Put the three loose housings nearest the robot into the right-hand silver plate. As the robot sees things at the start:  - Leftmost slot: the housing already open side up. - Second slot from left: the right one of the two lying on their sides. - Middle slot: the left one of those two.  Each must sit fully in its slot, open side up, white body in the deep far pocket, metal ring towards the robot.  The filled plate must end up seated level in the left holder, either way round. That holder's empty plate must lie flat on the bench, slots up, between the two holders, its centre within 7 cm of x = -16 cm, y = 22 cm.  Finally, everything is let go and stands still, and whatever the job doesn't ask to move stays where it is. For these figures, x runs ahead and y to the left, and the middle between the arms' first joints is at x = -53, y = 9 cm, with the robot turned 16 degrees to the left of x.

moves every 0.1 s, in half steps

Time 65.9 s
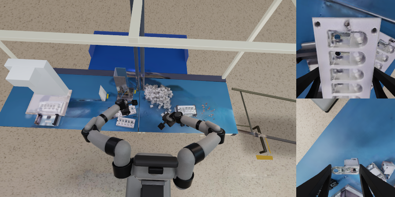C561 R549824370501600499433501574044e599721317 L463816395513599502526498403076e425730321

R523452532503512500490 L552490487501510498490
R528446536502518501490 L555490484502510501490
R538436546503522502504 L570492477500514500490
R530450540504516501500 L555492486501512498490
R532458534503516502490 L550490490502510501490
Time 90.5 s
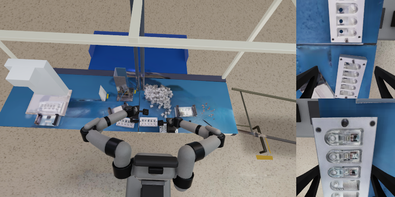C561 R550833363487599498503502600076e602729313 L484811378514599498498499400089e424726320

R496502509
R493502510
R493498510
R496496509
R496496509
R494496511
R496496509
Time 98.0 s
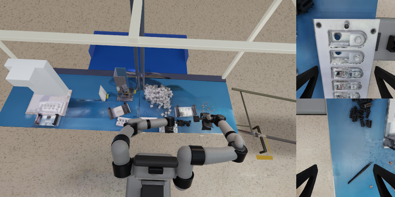C561 R614811364486599501503500600089e614707292 L550833364509600499498499400089e479750335

L499506502
L502504504
L500508503
L499506502502500501473
L500504500502500501473
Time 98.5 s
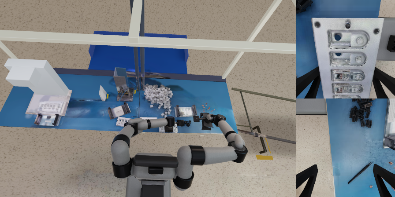C561 R614811364486599501503500600089e614707292 L550834364509600499498499400077e479749335

L500500500502500501485
L500500500500500500487
L502500501500500500487
L502500501500500500487
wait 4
L500486500
L500472500
L492442504
L486420509
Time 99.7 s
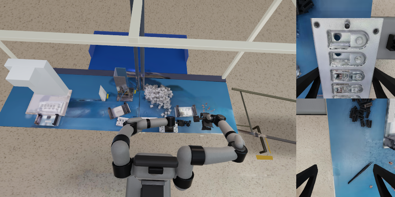C561 R614811364486599501503500600089e614707292 L550828364508600499497499400076e477747336

L464428521502496501490
L443448530504492501490
L436470525500490503490
L432478527500490503490
L434474531502490501490
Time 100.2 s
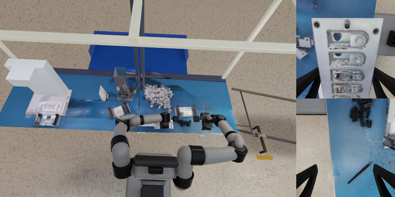C561 R614811364486599501503500600089e614707292 L538819368508600501501501400076e466741338

L430470530503490500490
L450480523502492501490e463468502
L449484524502492501490e466466502
L446476532506494499490
L429474534504492501490
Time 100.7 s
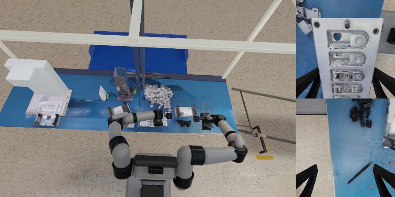C561 R614811364486599501503500600089e614707292 L525815372507600502507501400076e456735337

L449480532504492501490
L454482528503494500490
L452482524502494497490
L430482530501492498490
L445486526502492501490
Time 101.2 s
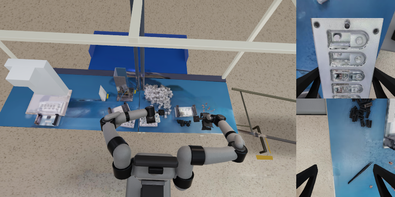C561 R614811364486599501503500600089e614707292 L510814378506600504513503401076e446731335

L450486523501494498490
L451486526502494497490
L428486533503490500490
L445488526502492501490
L451488526502494501490
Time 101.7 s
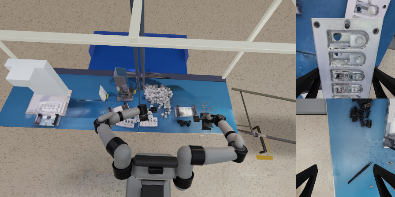C561 R614811364486599501503500600089e614707292 L498814382505600505518504402076e439728331

L446486529504494498490
L426486535503490500490
L440488527502490501490
L451488526503494500490
L446486529506494499490
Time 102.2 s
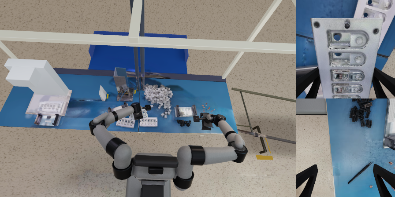C561 R614811364486599501503500600089e614707292 L486814386506600506522504403076e434725328

L425486536504492501490
L441488528503492502490
L444486528503492502490
L443482532504494501490
L427484538506492499490
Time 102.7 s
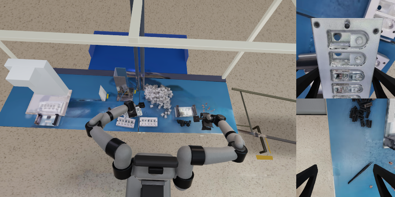C561 R614811364486599501503500600089e614707292 L474814391506600507527505404076e430723326

L436484529505492504490
L441486526503494502490
L442488527503494500490
L428484536504492501490
L437484528503492502490
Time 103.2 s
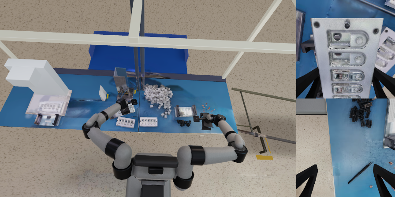C561 R614811364486599501503500600089e614707292 L458814396504599509533507406076e427721323

L444488521502494501490
L453490522503496500490
L450488527504494501490
L446486522503494502490
L461486516
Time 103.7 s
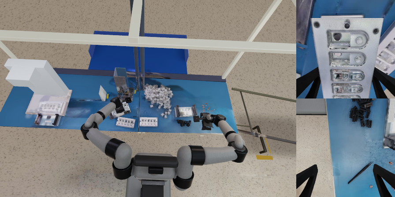C561 R614811364486599501503500600089e614707292 L448814400503599510537508407076e426721322

L475494514
L479500514503498500490
L483500512
L486500512
L489494514
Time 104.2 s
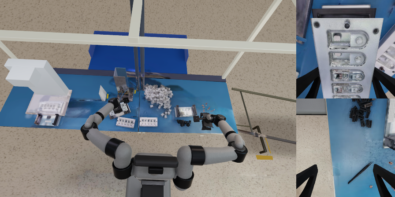C561 R614811364486599501503500600089e614707292 L444817400503599510538508408076e426723322

L494490515
L498492513
L500496513
L500498513
L499494512
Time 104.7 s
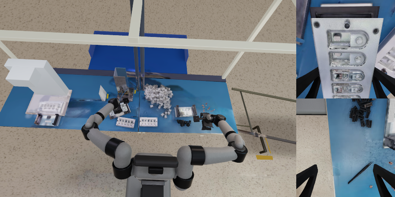C561 R614811364486599501503500600089e614707292 L444819400503599510538508408076e426724322

L498488513
L498486513
L498484513
L498486513
L496486515
L497488510
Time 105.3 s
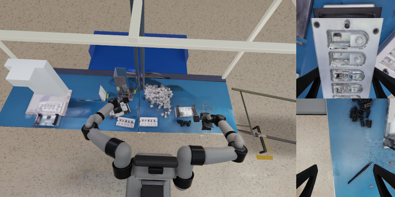C561 R614811364486599501503500600089e614707292 L444818401503599511538509408076e426724322

L498492506
L498494503
L499496502
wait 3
L500502503500498500490
L504504505
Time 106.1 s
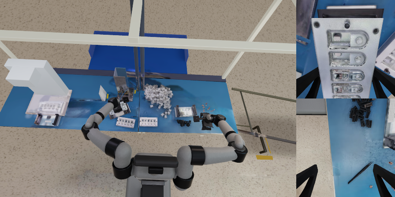C561 R614811364486599501503500600089e614707292 L444817403503599512538510408076e426724323

L506508505
L507510500
L505512496
L502510497
L502508497
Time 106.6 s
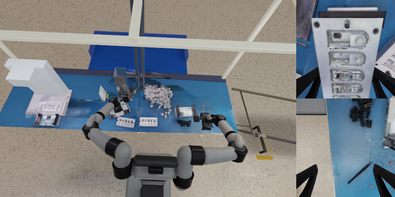C561 R614811364486599501503500600089e614707292 L444819403503599512538509408076e427725323

L502506497
L504506498
L501508498
L501506498
L500504500
L500504500
